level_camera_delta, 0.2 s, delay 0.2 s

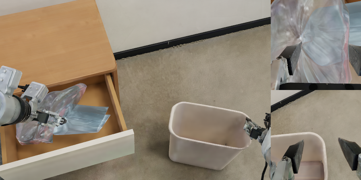R 382 873 433, 8 64 76, 97 11 -20, 59. L -227 774 393, 30 89 34, 91 -16 -37, 65. Camera 1135, 0 85 53, 100 0 0

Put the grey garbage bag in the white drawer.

R500500500500500500501 L501543502514501509460
